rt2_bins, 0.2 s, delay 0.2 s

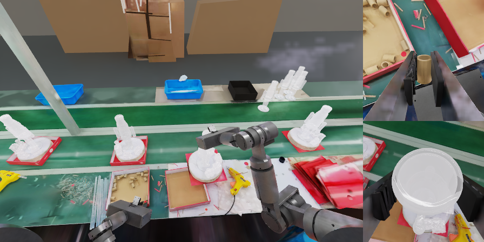R 574 -125 391, 68 22 -70, 35 -94 5, 50. L 345 188 139, 53 -25 -81, -30 -95 10, 13. Base. Camera 61 1 975, 73 0 -69, 0 -100 0

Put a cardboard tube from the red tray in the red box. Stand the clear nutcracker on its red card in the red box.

0 102 157 127 127 127 128 233 118 107 133 125 106 110 224 128 128 128
